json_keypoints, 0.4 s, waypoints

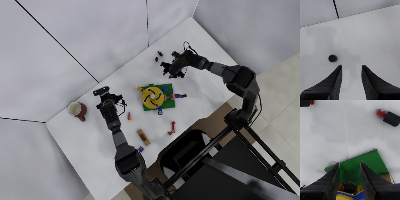R 437 -154 95, 16 27 -95, -87 -41 -26, 32. L 537 194 93, 46 -11 -88, -25 -97 0, 31. Camera 240 140 1022, 15 -12 -98, -63 -78 0
{"right": {"points": [417.8, -185.6, 208.6, 459.9, -143.0, 101.4, 414.6, -164.1, 87.8]}, "left": {"points": [481.6, 208.0, 198.6, 530.2, 169.4, 92.8, 542.8, 219.1, 92.9]}}

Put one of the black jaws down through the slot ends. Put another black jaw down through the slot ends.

{"right": {"points": [458.7, -184.8, 194.2, 512.9, -155.6, 87.9, 486.6, -198.5, 75.4]}, "left": {"points": [489.8, 240.6, 182.4, 545.8, 206.4, 78.6, 553.0, 257.9, 78.5]}}
